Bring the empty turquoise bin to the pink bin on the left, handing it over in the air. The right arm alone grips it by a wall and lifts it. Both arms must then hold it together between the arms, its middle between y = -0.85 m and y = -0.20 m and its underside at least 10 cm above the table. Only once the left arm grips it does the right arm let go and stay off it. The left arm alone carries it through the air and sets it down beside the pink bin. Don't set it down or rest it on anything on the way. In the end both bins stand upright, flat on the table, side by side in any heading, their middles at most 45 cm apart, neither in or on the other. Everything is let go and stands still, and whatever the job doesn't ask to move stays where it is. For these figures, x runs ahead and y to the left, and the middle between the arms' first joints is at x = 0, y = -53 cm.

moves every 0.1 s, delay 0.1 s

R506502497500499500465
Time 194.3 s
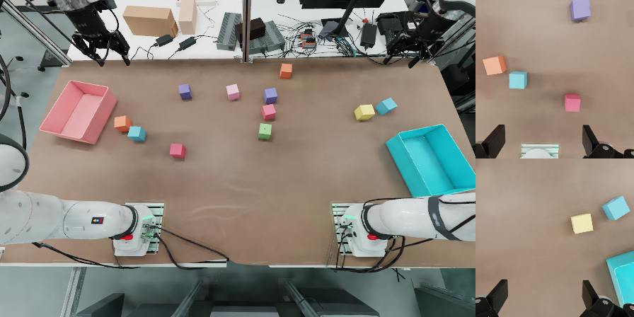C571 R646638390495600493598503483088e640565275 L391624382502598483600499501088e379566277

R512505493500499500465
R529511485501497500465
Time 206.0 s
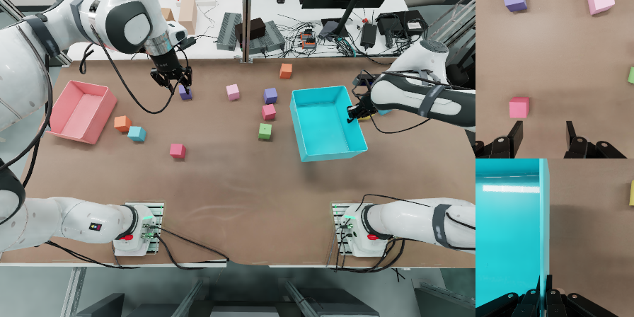C571 R614681358492600496600508505005e637563253 L446644368504600493600495499053e386565268

R411498504504504504495 L546517482503499497500
R410500506503505504495 L547520483503499497500
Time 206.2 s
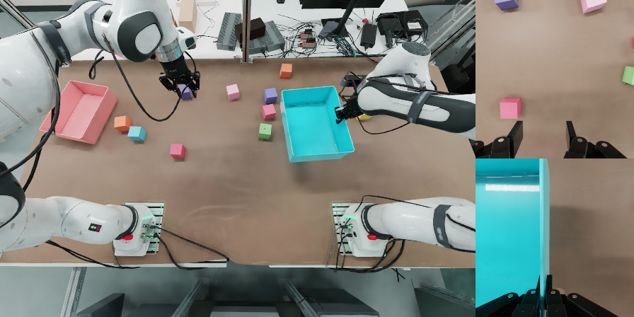C571 R605681357493600497600507505005e636563253 L451645366505600494600495498053e386565268

R408502507502505505495 L546523486502499497500
R406504507501504505495 L545526488502498497500
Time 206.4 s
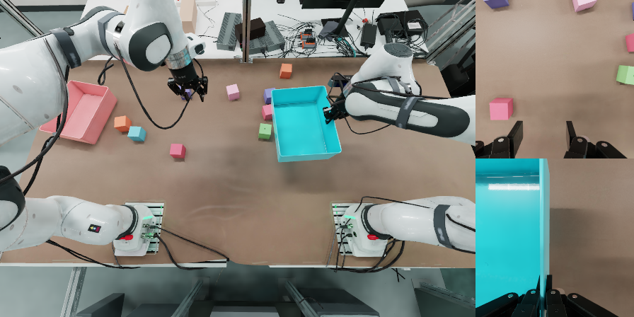C571 R593680357493600499600507503005e634563254 L458648363506600496600494498053e387565268

R405504508501504505495 L541527491501498497500
R405504509501503505495 L537527493501498498500
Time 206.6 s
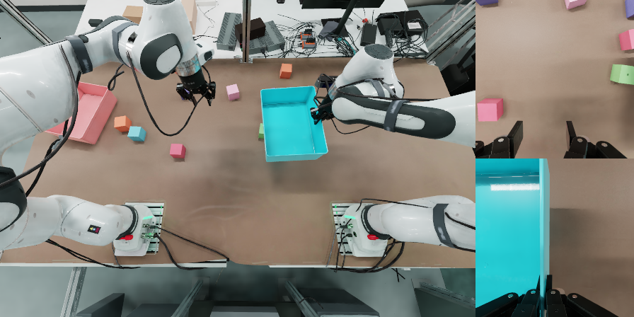C571 R580680356493600499600507501005e632563258 L465652361507600497600493498053e388565269

R408504510501502504495 L531525495501499499500
R412504511501501503495 L526523497502499499500
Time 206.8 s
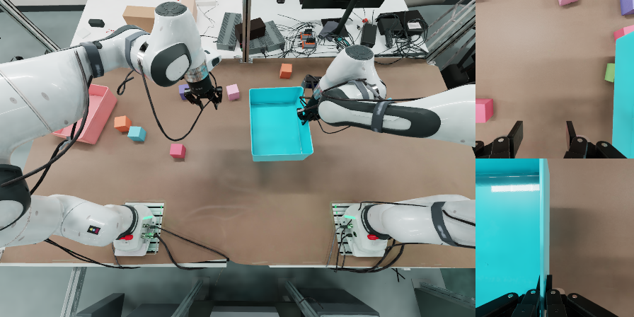C571 R563680356492600499600508500005e629564265 L471657360509600497600491498053e390566271

R422504512501501503495 L519520500
R431504512501501503495 L514518501
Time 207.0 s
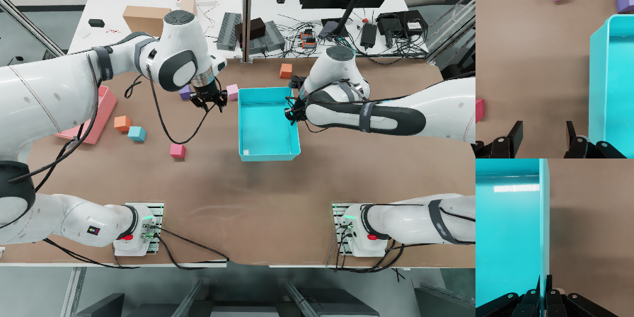C571 R554680356492600499600508499005e627565269 L474660359510599497600490498053e391566272

R447504511501500503495 L509513502503499501500
R460502509 L506510502503499501500
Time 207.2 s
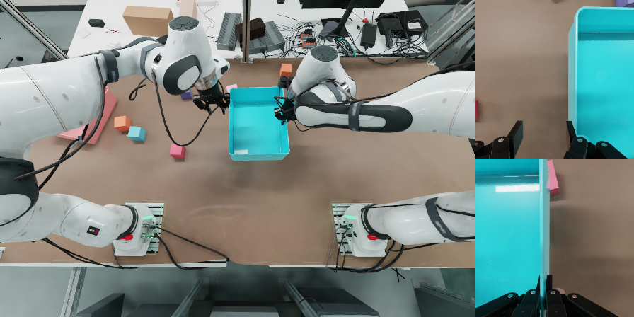C571 R543681357491600499600509499005e624567275 L476663359510599497599490498053e392567274

R474501507 L504506502503499501500
R484499505 L502503501
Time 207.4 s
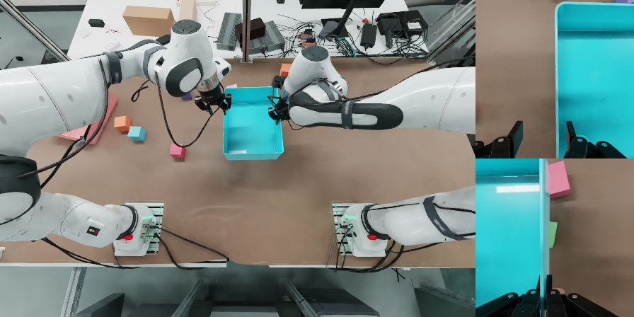C571 R539681358490600499600510499005e623568278 L477664359511599498599489499053e392567274

R489498503 L501501502
R492498502
